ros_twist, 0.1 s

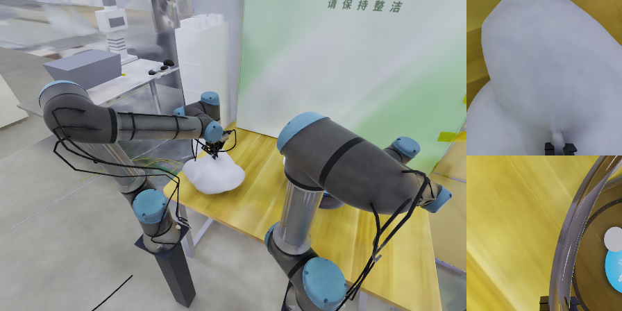R 462 -395 142, 13 16 -98, 62 76 21, 15. L 392 259 175, 0 0 -100, -92 40 0, 9. Camera -330 -189 886, 69 33 -64, 43 -90 -1

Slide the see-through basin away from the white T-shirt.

right_twist: {linear: {x: 0.000, y: -0.009, z: 0.003}, angular: {x: 0.00, y: 0.00, z: 0.00}}
right_gripper: {position: 0.000}
left_twist: {linear: {x: 0.003, y: -0.002, z: -0.010}, angular: {x: 0.00, y: 0.00, z: 0.00}}
left_gripper: {position: 0.000}
